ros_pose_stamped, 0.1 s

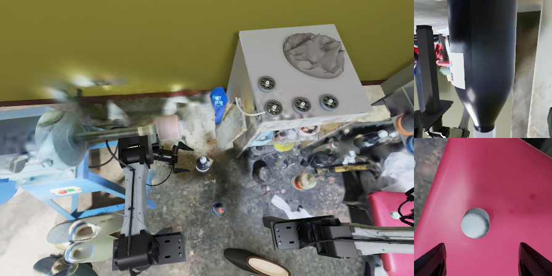R 0 -682 281, 1 2 -100, 37 -93 -2, 58. L 312 114 123, -23 -95 -22, 97 -23 -1, 97. Camera 121 80 1006, 31 -6 -95, -10 -99 3
right_pose: {position: {x: -0.0002, y: -0.6817, z: 0.2808}, orientation: {x: -0.982, y: -0.188, z: -0.006, w: 0.011}}
right_gripper: {position: 0.0580}
left_pose: {position: {x: 0.3116, y: 0.1136, z: 0.1229}, orientation: {x: 0.612, y: 0.485, z: -0.492, w: 0.385}}
left_gripper: {position: 0.0971}

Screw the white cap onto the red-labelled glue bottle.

right_pose: {position: {x: 0.0000, y: -0.6817, z: 0.2808}, orientation: {x: -0.982, y: -0.188, z: -0.007, w: 0.011}}
right_gripper: {position: 0.0584}
left_pose: {position: {x: 0.3116, y: 0.1136, z: 0.1230}, orientation: {x: 0.612, y: 0.484, z: -0.492, w: 0.385}}
left_gripper: {position: 0.0982}
